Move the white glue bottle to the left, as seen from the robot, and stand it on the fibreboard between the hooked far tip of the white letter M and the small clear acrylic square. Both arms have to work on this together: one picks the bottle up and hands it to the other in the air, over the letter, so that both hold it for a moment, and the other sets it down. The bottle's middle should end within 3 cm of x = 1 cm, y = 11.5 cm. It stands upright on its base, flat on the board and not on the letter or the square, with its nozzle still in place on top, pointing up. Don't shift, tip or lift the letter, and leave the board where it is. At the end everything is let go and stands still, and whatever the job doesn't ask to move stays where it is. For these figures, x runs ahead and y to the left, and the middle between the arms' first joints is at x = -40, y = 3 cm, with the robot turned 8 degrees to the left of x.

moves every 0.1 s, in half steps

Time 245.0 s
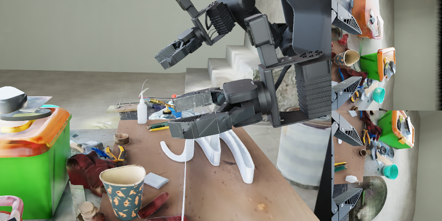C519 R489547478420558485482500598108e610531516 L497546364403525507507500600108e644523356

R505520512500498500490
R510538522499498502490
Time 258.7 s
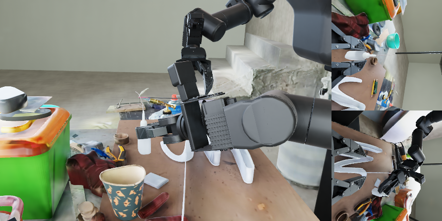C519 R520559449501553415400500499055e588498552 L487575416439537570576500565028e604535338

L491530495501496498500
L492522498
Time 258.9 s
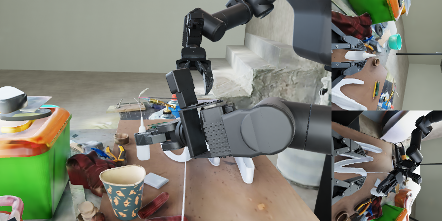C519 R520559449501553415400500499055e588498552 L486577415439537570575500566028e603536339

L496522501
L497522501
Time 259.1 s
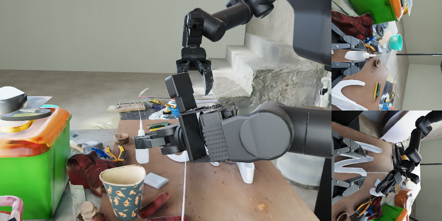C519 R520559449501553415400500499055e588498552 L486580415438538569575500566028e603536340

L499516502
L499512502
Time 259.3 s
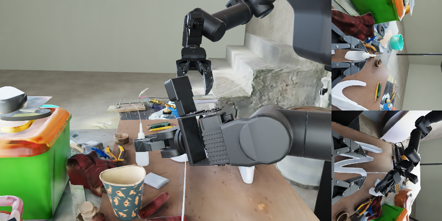C519 R520559449501553415400500499055e588498552 L486581415438538569575500566028e603536340

L499512502
L499512502
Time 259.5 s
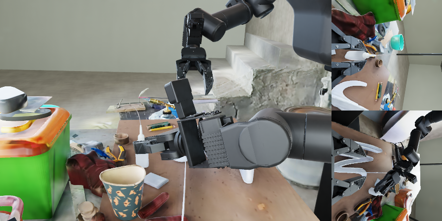C519 R520559449501553415400500499055e588498552 L486582415438538569575500566028e603537340

L499510502
L499508502
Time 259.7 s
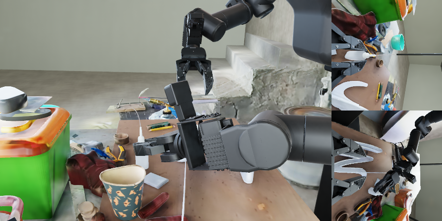C519 R520559449501553415400500499055e588498552 L485583415438537569575500566028e602537340

L499508502
L501506503
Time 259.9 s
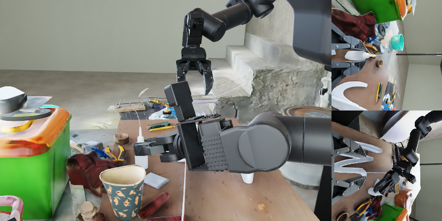C519 R520559449501553415400500499055e588498552 L485583415438537570575500566028e602537341

L501506503
L502506501
L502506501
L502506501
L502506501
L502506501
L502506501
L503504499
L503504499
L503504499
L503504499
L503504499
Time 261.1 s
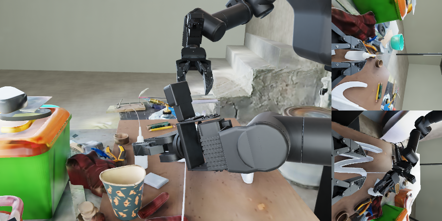C519 R520559449501553415400500499055e588498552 L485583415438537570575500566028e602537341

L502504501498500499529
L502504501498500499529
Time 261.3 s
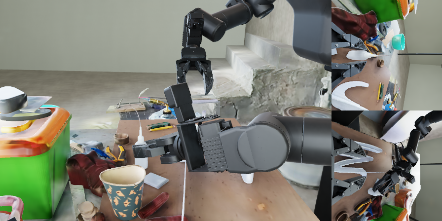C519 R520559449501553415400500499055e588498552 L486585415439538569575500566042e602537341

L499496502501500503522
L496490501501500503507
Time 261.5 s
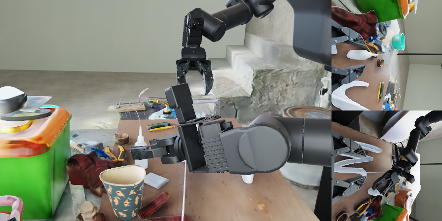C519 R520559449501553415400500499055e588498552 L486585415439538569575500566055e602537341

L496494499
L496492499
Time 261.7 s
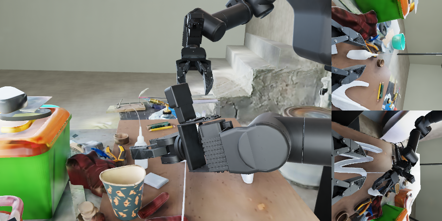C519 R520559449501553415400500499055e588498552 L486585415439538569575500566056e602537341

L498494499
L497496501
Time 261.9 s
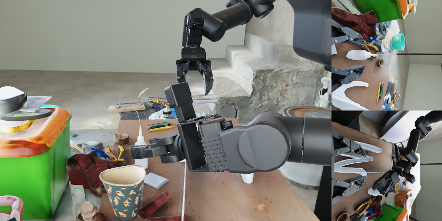C519 R520559449501553415400500499055e588498552 L486584415439538569575500566056e602537340

L513488485
L527478469
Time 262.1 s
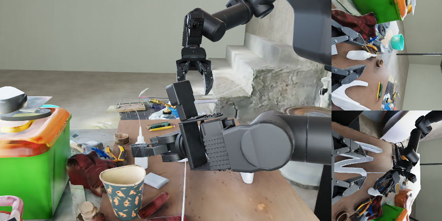C519 R520559449501553415400500499055e588498552 L487582413438537569575500566056e604536339

L546462447
L558446437
